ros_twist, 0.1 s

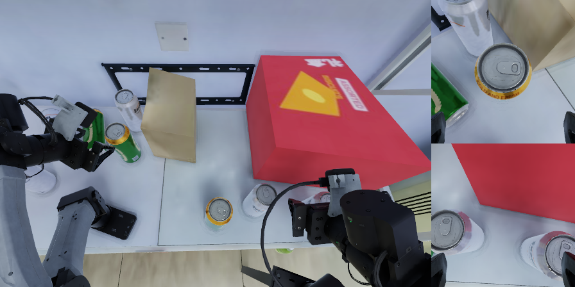R 172 -193 235, 59 24 -77, 40 -91 2, 93. L 154 336 198, 62 -13 -77, -18 -98 2, 93. Camera 7 0 693, 44 9 -89, 32 -95 6

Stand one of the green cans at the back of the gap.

right_twist: {linear: {x: -0.062, y: 0.075, z: -0.057}, angular: {x: 0.11, y: -0.09, z: 0.29}}
right_gripper: {position: 0.092}
left_twist: {linear: {x: 0.000, y: 0.000, z: 0.000}, angular: {x: -0.02, y: 0.03, z: 0.01}}
left_gripper: {position: 0.092}
